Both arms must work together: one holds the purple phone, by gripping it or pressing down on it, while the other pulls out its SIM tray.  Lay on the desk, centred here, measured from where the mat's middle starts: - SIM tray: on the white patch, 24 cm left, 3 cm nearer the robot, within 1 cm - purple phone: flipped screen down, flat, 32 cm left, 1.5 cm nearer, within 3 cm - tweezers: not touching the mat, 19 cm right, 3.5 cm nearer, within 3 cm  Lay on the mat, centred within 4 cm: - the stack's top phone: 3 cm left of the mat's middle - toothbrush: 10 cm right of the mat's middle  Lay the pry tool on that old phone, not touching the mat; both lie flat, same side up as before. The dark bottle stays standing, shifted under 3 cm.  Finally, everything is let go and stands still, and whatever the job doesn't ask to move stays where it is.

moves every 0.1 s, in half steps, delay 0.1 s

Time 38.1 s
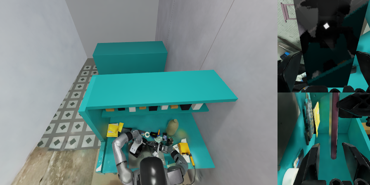C548 R513757334405502532497400499033e573730291 L497756328500600499416500555078e465691312

R483496504
R485498505
R487500506
R490498505
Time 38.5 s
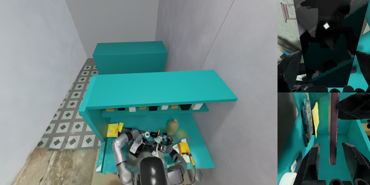C548 R510757335405502532498400499033e572730291 L497756328500600499416500555078e465691312

R490500503
R490500503
R488498504
R490500505
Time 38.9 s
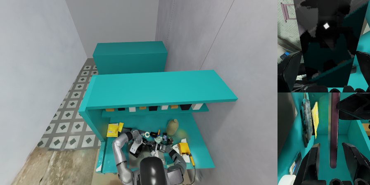C548 R509757335405502532498400499033e571731292 L497756328500600499416500555078e465691312

R493500502
R491500501500500500488
R491500501500500500488
R489498500499498502493
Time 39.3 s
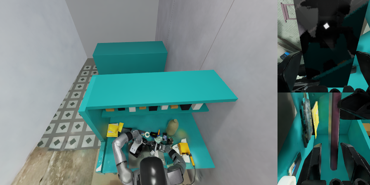C548 R508757336406502533498400499026e570731292 L497756328500600499416500555078e465691312

R491498501
R491500501
R489500500
R489498500
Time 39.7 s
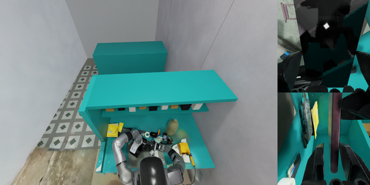C548 R507757337405502533498400499022e569731293 L497756328500600499416500555078e465691312

R492498499500500500479
R494500498500500500479
R494500498500500500491
R493500495501498498492
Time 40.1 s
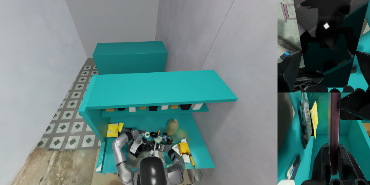C548 R506757337405501533499400499009e569731293 L497756328500600499416500555079e465691312

R493500495501498498492
R493500495500498500492
R495500496
R495500496
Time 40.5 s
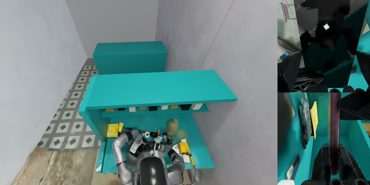C548 R506757337406501533499400499009e569731293 L497756328499600499416500555079e465691312

R497500497
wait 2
L502500501500500500514
L501500498
L503500499
R500486504504500506493 L499500497
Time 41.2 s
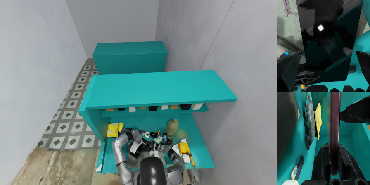C548 R506759336405505532495400500009e568731293 L497756328499600500416500555080e466691312

R502488505504502506493
R502492505
R502496505
R501496503
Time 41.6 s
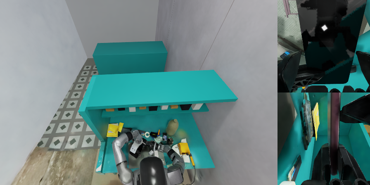C548 R506757336405502532497400499009e568731293 L498756328500600499416500555080e465690312

R501496503 L498482499
L498464499
L500464494497488501483
L499478487496474500483
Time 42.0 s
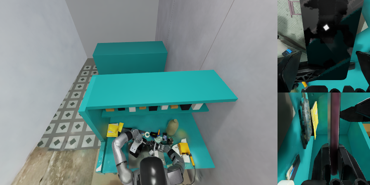C548 R506757337406501533498400498009e568731293 L498752328500600500416500554077e465688312

L500492483494462500490
L500498485495456502500
L502502484495454502500
L502502484495454502500
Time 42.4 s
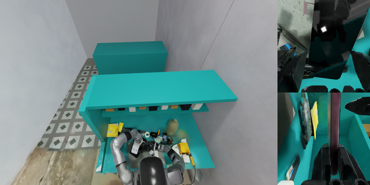C548 R506757337405501533498400498009e568731293 L498750326500600497406501535064e463685311

L501502486496456500500
L501500486496458500500
L499500487496458500500
L501500486495458502500
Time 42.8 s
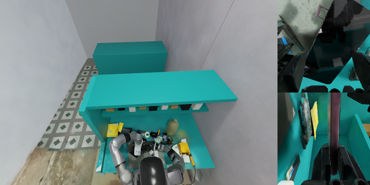C548 R506757337406501533498400498009e568731293 L498750323500600494401501510064e461685310

L501502487497460503500
L501502487497460501500
L499502487497460501500
L499500487496460500500
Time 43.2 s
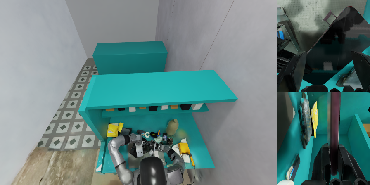C548 R506757337405501533498400498009e568731293 L498750321501600492401500486064e460684309

L501500487496460500500
L501500487496460499500
L503500486498460499500
L504500489499462497500
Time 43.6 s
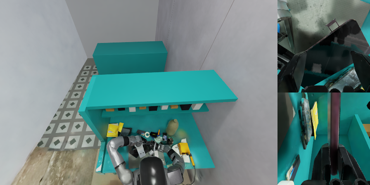C548 R506757337405501533498400498009e568731293 L498750319503599490407499463064e458684308

L503500493499474497500
L502500494499476497500
L503500493499476497500
L503500493499476497500
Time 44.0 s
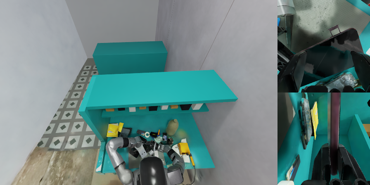C548 R506757337405501533498400498009e568731293 L498750317506599490415499447064e458683307

L503500493498474499500
L503502493498474499500
L503502493498474499500
L504502491499474497500
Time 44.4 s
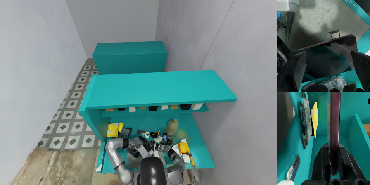C548 R506757337405501533498400498009e568731293 L498750316507599490424499435064e457683307

L502502490499474497500
L502502490499474497500
L502502490498474499500
L502502490498474499500
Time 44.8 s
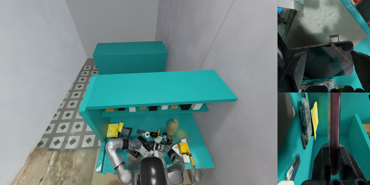C548 R506757337405501533498400498009e568731293 L499749314510599491435499424064e457684307

L502502490498474499500
L502502494498484499500
L501502496498492499500
hold
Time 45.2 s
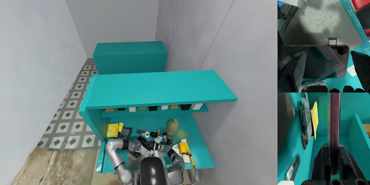C548 R506757337405501533498400498009e568731293 L499749313511599491446498416064e457684307

L503504499
L502504501
hold
hold
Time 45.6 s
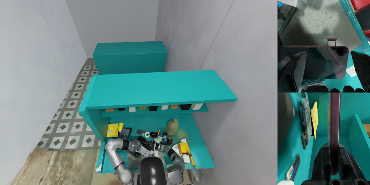C548 R506757337405501533498400498009e568731293 L499750313511599490446498416064e457684307

hold
hold
L505508493503502499466
L510514485504504500466
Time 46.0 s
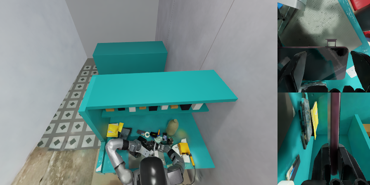C548 R506757337405501533498400498009e568731293 L499750313512599490446498416058e457685307

L508512484504504501479
L503518488
L500526494
L500522494
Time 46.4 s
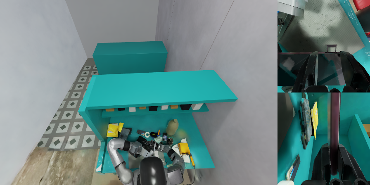C548 R506757337405501533498400498009e568731293 L501753311512599492444500417030e458687309

L496518499
L497516503
L496518500
L497514501
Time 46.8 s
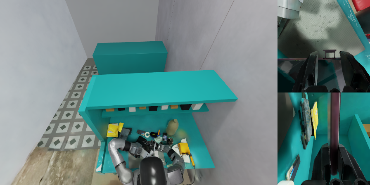C548 R506757337405501533498400498009e568731293 L501756310511599492444500417030e459689309

L497510501
L498506499
L498502499500500500477
L498502499500500500477
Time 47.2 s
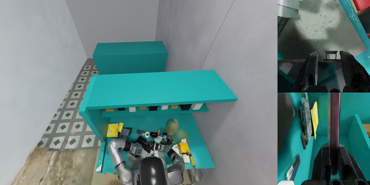C548 R506757337406501533498400498009e568731293 L501757310511599492445500417025e459690310

L498502499500500500488
L499500502501500498493
L499500502501500498493
L499500502500500500493
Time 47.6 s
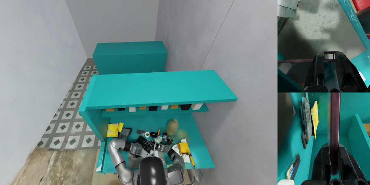C548 R506757337406502533498400498009e568731293 L501757310511599491445499417015e459690310

hold
hold
L506500496
L514500493
L520500488
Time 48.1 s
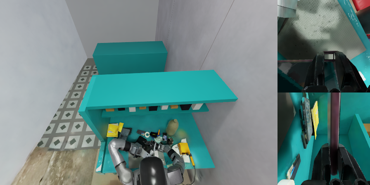C548 R506757337406502533497400498009e569731293 L501758310511599492445499417015e460690310

L525498486
L526498484
L528496483498502493490
R497498503 L531496480498504493490
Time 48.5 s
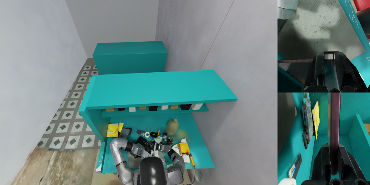C548 R507757336406503533497400499009e569731293 L502758309508599493447499415015e463692311

R497496503 L535496477498504493490
R497496503 L535496477497506492490
R497496503 L524498482
L518498486
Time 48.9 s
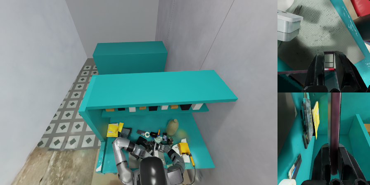C548 R506757336406502533497400499009e569731293 L506758306511599493445500417015e466693313

L516498487
L510486491
R505504504 L499476491
R509506506 L499466491
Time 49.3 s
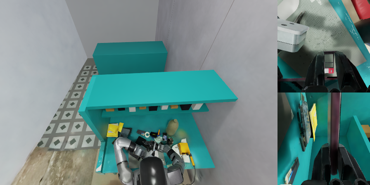C548 R505756336405500532500400498009e568731293 L509757306513599494444502417015e467693313

R507506503 L497464490
R506504502 L497476490
R504504501 L497490490
L497498490
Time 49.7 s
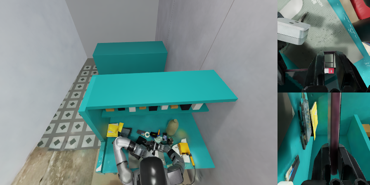C548 R506757337405501532498400498009e568731293 L509752306513599494444502417015e467690313

L498498493
L498498493
L498498493
L498498495
hold
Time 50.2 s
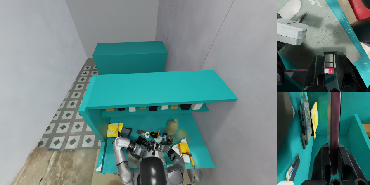C548 R506757337405501532498400498009e568731293 L509752305512599493444501417015e467690313

hold
hold
hold
L491500501500502500490
L481500499500506500490
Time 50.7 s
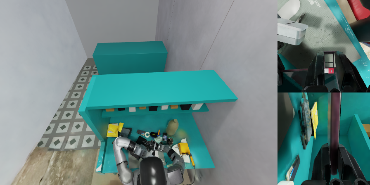C548 R506757337405501532498400498009e568731293 L509751305512599492444500417015e466690312

L472502500502510501490
L468502500502514501490
L468502500500514500490
L466504499500516500490
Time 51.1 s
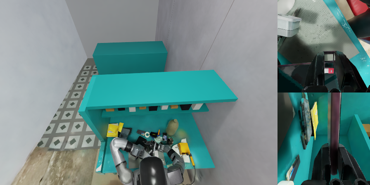C548 R506757337405501532498400498009e568731293 L504751305512599491441500419015e461688310

L466504499500516500490
L467504498499516502490
L467504498501516503490
L475504499501512503490
